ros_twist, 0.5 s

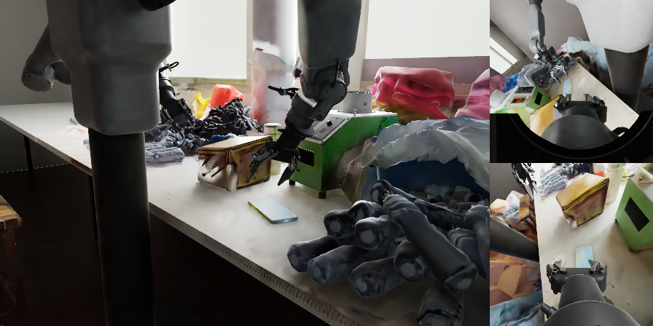R 283 -217 86, -10 53 -84, 92 -28 -28, 88. L 230 69 187, -2 -83 -56, -84 31 -44, 40. Camera -348 -911 361, 61 75 -24, 78 -63 0

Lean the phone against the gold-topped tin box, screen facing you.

right_twist: {linear: {x: 0.015, y: -0.040, z: -0.042}, angular: {x: -0.11, y: -0.27, z: 0.00}}
right_gripper: {position: 0.089}
left_twist: {linear: {x: 0.000, y: 0.000, z: 0.000}, angular: {x: 0.00, y: 0.00, z: 0.00}}
left_gripper: {position: 0.040}
